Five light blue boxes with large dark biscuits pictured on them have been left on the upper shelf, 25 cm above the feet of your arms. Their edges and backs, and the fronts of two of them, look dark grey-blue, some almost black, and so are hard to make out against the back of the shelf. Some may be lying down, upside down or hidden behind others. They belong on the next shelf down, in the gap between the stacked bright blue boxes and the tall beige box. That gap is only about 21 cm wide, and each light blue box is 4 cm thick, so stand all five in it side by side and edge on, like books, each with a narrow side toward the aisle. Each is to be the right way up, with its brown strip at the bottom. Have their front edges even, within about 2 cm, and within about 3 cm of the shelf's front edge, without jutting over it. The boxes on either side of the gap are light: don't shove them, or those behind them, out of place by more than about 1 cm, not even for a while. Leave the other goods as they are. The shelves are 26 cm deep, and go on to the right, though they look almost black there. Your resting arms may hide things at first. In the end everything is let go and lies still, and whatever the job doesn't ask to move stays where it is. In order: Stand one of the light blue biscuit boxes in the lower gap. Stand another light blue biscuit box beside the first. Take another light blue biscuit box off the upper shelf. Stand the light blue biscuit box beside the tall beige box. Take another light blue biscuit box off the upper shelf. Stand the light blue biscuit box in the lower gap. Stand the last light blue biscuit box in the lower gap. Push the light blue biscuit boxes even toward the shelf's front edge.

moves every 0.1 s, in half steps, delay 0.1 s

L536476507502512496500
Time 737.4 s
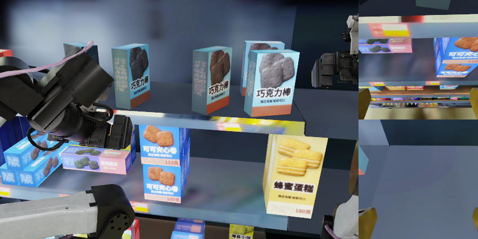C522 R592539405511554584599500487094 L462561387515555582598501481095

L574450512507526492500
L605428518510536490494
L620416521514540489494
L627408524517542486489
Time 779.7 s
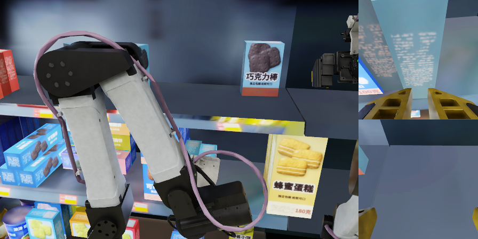C522 R592540405511554584599500487094 L518600393522536591597504475015

L535404470492540522504
L539394466491544520500
L545384464488546514511
L545380461489548512509
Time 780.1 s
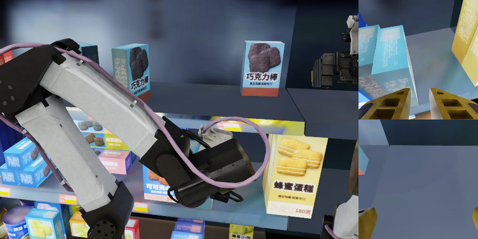C522 R592540405511554584599500487094 L524583389536538585591506459020

L544382465489552512514
L540380467488554507510
L542380476487560503516
L547380485487562500512
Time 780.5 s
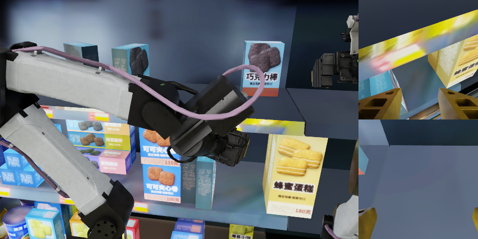C522 R592540405511554584599500487094 L530562386552542574580506440037

L556398499492566499518
L569410506495572497512
L568432520498570494516
L569432529500570487511
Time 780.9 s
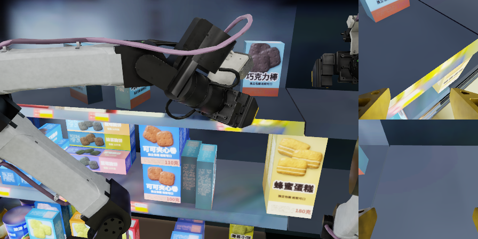C522 R592540405511554584599500487094 L533549392564547560567504426059

L562442509502560483506
L557436516504558479509
L550432527507556474509
L542424533509546472505
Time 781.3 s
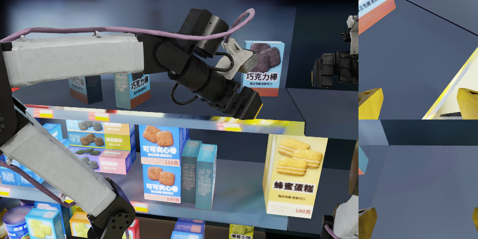C522 R592540405511554584599500487094 L538550400572554544552502414073

L540428540511550473500
L538430541511556473500
L533430548514552473500
L528432554514548473500
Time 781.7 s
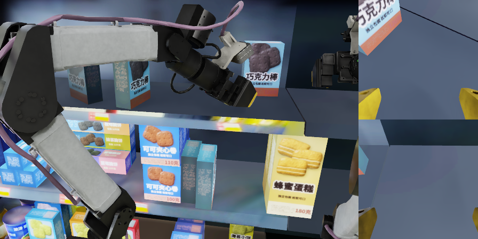C522 R592540405511554584599500487094 L539548411578553533540497409075

L527432550514548473500
L521432561514544473500
L517440543514536476500
L515444534511538476500
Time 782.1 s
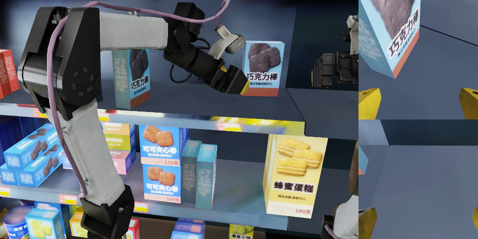C522 R592540405511554584599500487094 L540545424584548523528496404075

L514444527510540477500
L512442534510538477500
L509450527508534478500
L507454512509530480500
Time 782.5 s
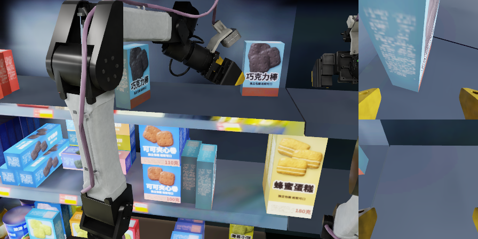C522 R592540405511554584599500487094 L541543433588545514518495402075

L505454506509524480500
L505452503508520481500
L505454506509516482500
L505456509509516482500
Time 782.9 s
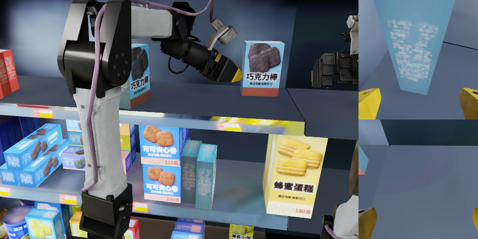C522 R592540405511554584599500487094 L541541435590542508511495401075

L503458510507514484500
L503458510507514484500
L504460505507512484500
L504462499507512484500
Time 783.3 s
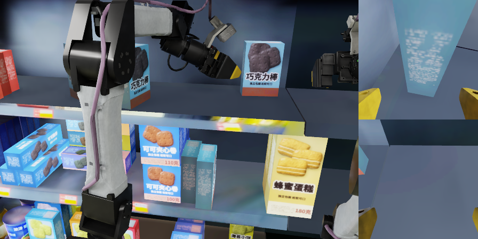C522 R592540405511554584599500487094 L540540438591541507510496401075

L505464496507512484500
L505464496506512485500
L505466496506512485500
L505466496506510485500
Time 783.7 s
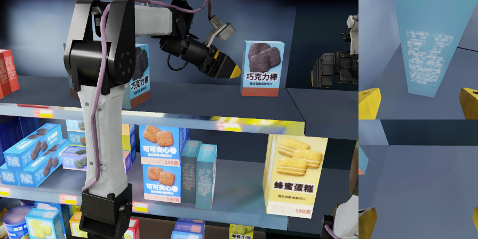C522 R592540405511554584599500487094 L540540438591540507509496400075

L505470496507510487500
L505474496507508489500
L504480499504506492500
L503488500503504495500
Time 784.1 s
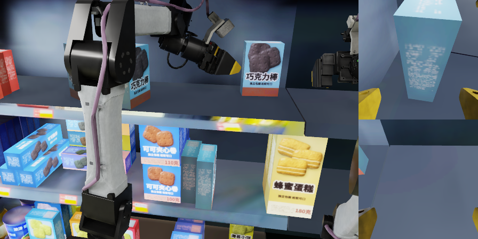C522 R592540405511554584599500487094 L541536438593536504506497400075

hold
L501504502
L500506500
L498506501
